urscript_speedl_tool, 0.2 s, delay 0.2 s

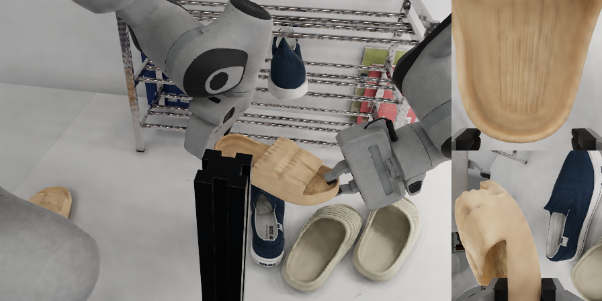R 198 507 517, -88 47 -10, 46 88 8, 23. L -22 490 620, -21 97 8, -47 -3 -88, 77. Camera 704, 0 64 77, 100 0 0

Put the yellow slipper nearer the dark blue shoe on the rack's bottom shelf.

speedl(in_tool([0.000, 0.000, 0.000, 0.00, 0.00, 0.00]), a=5) # right
rq_move(255) # right
speedl(in_tool([-0.039, 0.049, 0.037, -0.49, 0.21, -0.43]), a=5) # left
rq_move(0) # left
